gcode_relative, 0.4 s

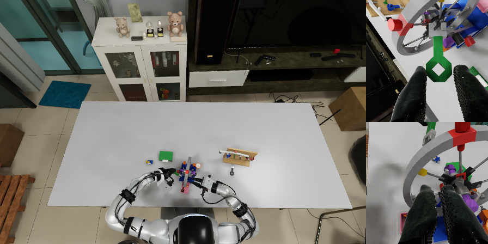R 240 -20 159, 37 89 -27, 93 -37 5, 8. L 276 92 205, 35 -65 -68, -31 61 -73, 25. Camera 28 42 1169, 49 -1 -87, -1 -100 0

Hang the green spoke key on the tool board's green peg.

T1 G91 G1 X30.9 Y-12.1 Z52.6 A-0.1 B-4.1 C9.0 S22.9
T2 G91 G1 X8.6 Y-16.0 Z47.8 A1.4 B-6.7 C-9.7 S0.0
